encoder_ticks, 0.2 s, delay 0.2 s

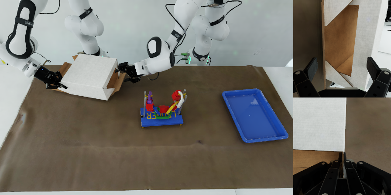R joints -16 -5 -20 -143 46 110 -141, 393 -491 73, 15 72 -67, 98 -20 1, 4. L joints -46 13 -11 -122 -88 143 31, 335 -172 102, -17 -82 -54, -8 -53 84, 87. Camera 1041 -46 876, -58 3 -82, 2 100 2
1867,1994,1816,415,2566,3299,447,4,1528,2191,1920,659,1047,3670,2396,87

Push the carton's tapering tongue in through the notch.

1866,1998,1814,419,2570,3305,443,0,1549,2190,1915,624,913,3604,2544,88
